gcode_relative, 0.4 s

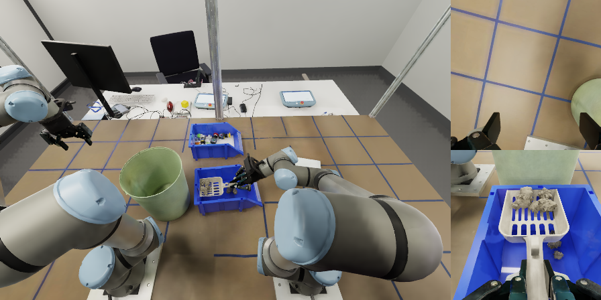R 344 -88 143, -8 79 -61, 100 9 0, 21. L 399 543 379, 0 0 -100, 25 -97 0, 88. Camera -100 -70 917, 65 2 -76, -1 -100 -3

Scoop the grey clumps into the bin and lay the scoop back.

T1 G91 G1 X1.7 Y-0.6 Z5.3 A0.2 B0.1 C0.0 S0.4
